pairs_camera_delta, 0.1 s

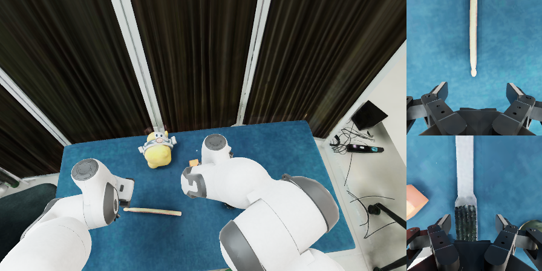R 39 185 1125, 0 50 86, 88 41 -24, 66. L -307 249 982, 1 49 87, -8 87 -49, 85. Camera 1110, -1 -49 -87

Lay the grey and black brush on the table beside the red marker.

R: position x=-5 y=-1 z=+19 rotation rx=+0.7 ry=+0.5 rz=-0.2 | L: position x=+0 y=+0 z=+0 rotation rx=+0.1 ry=+0.0 rz=+0.0 grip=+1
